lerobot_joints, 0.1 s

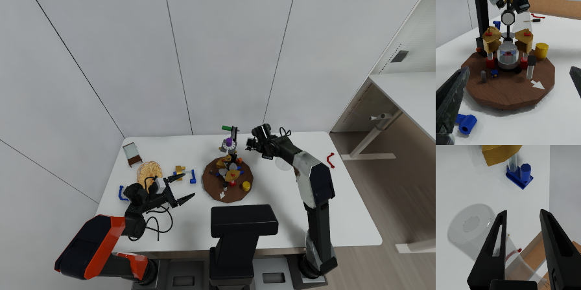R joints 23 121 -104 38 -32 -56, 473 -233 110, 63 -30 -72, 68 -23 69, 29. L joints -12 86 -12 -69 -51 5, 256 146 164, 45 -89 -5, -89 -45 1, 91. Camera -75 21 831, 62 0 -79, -3 -100 -2
{"right_j1.pos": 23.2, "right_j2.pos": 121.1, "right_j3.pos": -103.8, "right_j4.pos": 37.9, "right_j5.pos": -32.2, "right_j6.pos": -55.7, "right_grip.pos": 32, "left_j1.pos": -12.2, "left_j2.pos": 85.7, "left_j3.pos": -12.2, "left_j4.pos": -69.3, "left_j5.pos": -50.8, "left_j6.pos": 4.8, "left_grip.pos": 99}

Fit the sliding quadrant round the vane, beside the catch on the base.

{"right_j1.pos": 21.3, "right_j2.pos": 127.1, "right_j3.pos": -110.4, "right_j4.pos": 39.6, "right_j5.pos": -31.8, "right_j6.pos": -60.3, "right_grip.pos": 32, "left_j1.pos": -12.2, "left_j2.pos": 85.7, "left_j3.pos": -12.2, "left_j4.pos": -69.3, "left_j5.pos": -50.8, "left_j6.pos": 4.8, "left_grip.pos": 100}
